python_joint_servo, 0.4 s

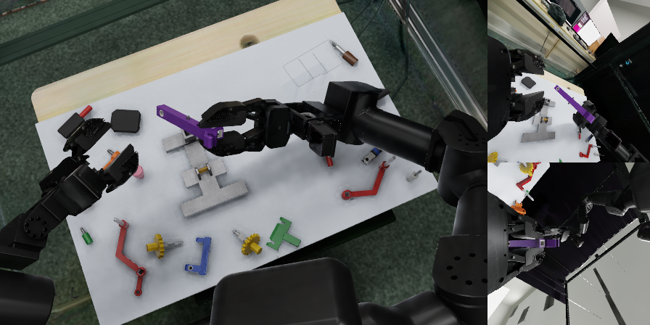R joints -48 -43 75 -72 -18 -70 7, 420 -17 245, 10 92 37, 66 -34 67, 20. L joints -21 63 -12 -140 32 46 -31, 472 133 238, 58 -64 -50, -81 -37 -46, 44. Camera 131 40 1046, 25 -12 -96, -39 -92 1
right.servo_j([-0.840, -0.749, 1.301, -1.258, -0.318, -1.229, 0.121])
right.gripper.move(0.020)
left.servo_j([-0.360, 1.096, -0.205, -2.437, 0.553, 0.804, -0.535])
left.gripper.move(0.044)

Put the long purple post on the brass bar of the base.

right.servo_j([-0.823, -0.746, 1.275, -1.262, -0.322, -1.224, 0.144])
right.gripper.move(0.000)
left.servo_j([-0.532, 1.086, -0.411, -2.274, 0.356, 0.498, -0.801])
